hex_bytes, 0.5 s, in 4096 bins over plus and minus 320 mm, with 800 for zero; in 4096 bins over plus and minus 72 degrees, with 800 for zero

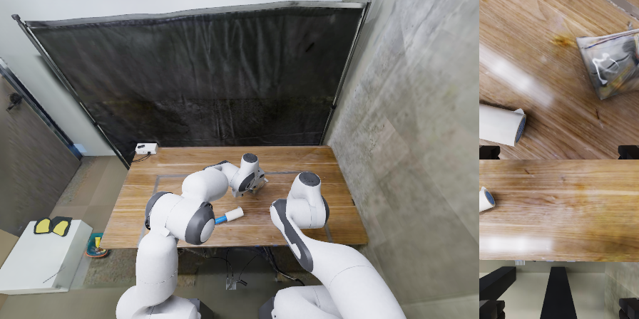R 240 847 387, 0 100 0, 100 0 6, 78. L 62 1007 606, 1 100 -1, 80 0 59, 78. Camera 1165, 1 77 64, 100 -2 0

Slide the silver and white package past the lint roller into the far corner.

8008008008008008000007FDACF9228018036F3000
